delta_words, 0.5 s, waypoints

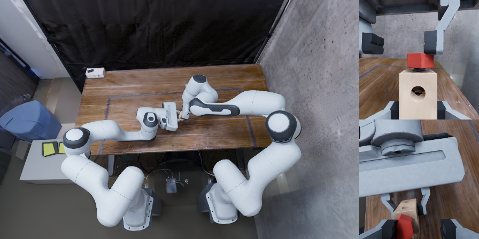R 25 1019 612, -27 96 -6, 6 8 100, 44. L 10 1083 591, 96 26 7, 9 -6 -99, 29. Camera 1221, 0 89 46, 100 0 0

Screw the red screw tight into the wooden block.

R right 2 down 13 near 24 tipaway 1 ccw 10 open 1 L right 2 up 4 tipaway 0 close 11
